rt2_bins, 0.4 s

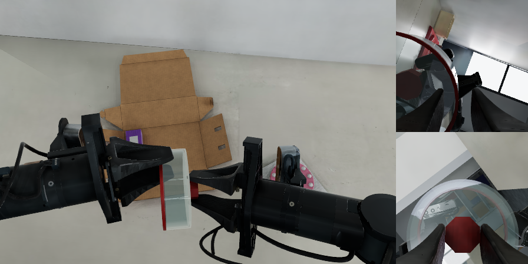R 180 -8 296, 22 94 -25, -63 -6 -78, 30. L 189 40 348, 34 -93 -11, 34 1 94, 23. Camera 21 -21 713, 51 5 -86, 9 -100 0

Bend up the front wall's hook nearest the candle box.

0 128 128 128 128 128 128 201 127 135 127 129 129 128 195
